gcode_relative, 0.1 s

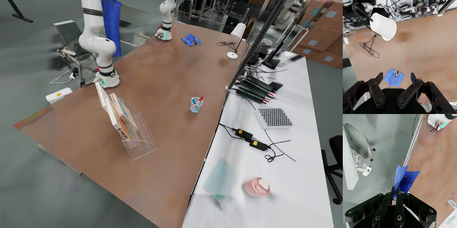R -291 -65 538, 7 -17 -98, 95 33 1, 12. L 594 518 485, 1 5 -100, -21 -98 -5, 85. Camera 857 -1154 869, -20 55 -81, 89 45 9

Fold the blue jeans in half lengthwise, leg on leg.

T1 G91 G1 X-2.6 Y1.2 Z-13.6 A0.0 B0.0 C0.0 S0.3
